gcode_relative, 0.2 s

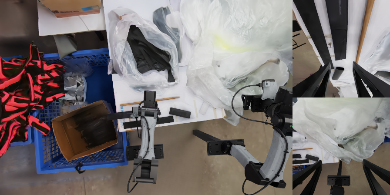R 274 -268 1062, 43 3 -90, 1 -100 -3, 98. L 229 172 829, -1 -16 -99, 100 2 -1, 53. Camera 258 215 2019, 4 -1 -100, -6 -100 1

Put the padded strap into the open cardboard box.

T2 G91 G1 X0.7 Y-5.3 Z-2.8 A0.0 B0.0 C-0.2 S52.7
